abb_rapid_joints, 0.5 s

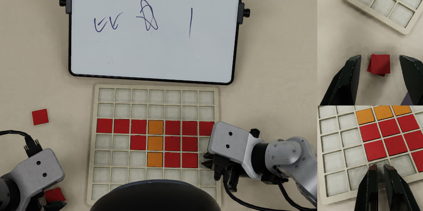R joints -25 -66 37 -13 33 24 39, 253 -102 14, 22 68 -70, 95 -30 1, 8. L joints -24 84 -41 -30 -51 33 -23, 207 149 30, 25 -50 -83, -89 -46 1, 45. Camera -4 7 864, 39 -3 -92, -4 -100 2
T_ROB_R: MoveAbsJ [-25.0,-65.6,37.0,-12.9,33.5,24.0,38.9], vmax, fine, tool0;
T_ROB_R: g_MoveTo 8.4;
T_ROB_L: MoveAbsJ [-24.1,84.2,-41.3,-30.4,-50.7,32.8,-22.6], vmax, fine, tool0;
T_ROB_L: g_MoveTo 45.0;

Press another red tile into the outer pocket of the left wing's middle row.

T_ROB_R: MoveAbsJ [-25.5,-65.6,37.6,-12.8,33.6,25.2,39.5], vmax, fine, tool0;
T_ROB_R: g_MoveTo 8.1;
T_ROB_L: MoveAbsJ [-18.8,86.7,-41.2,-29.8,-50.4,26.9,-20.4], vmax, fine, tool0;
T_ROB_L: g_MoveTo 46.2;
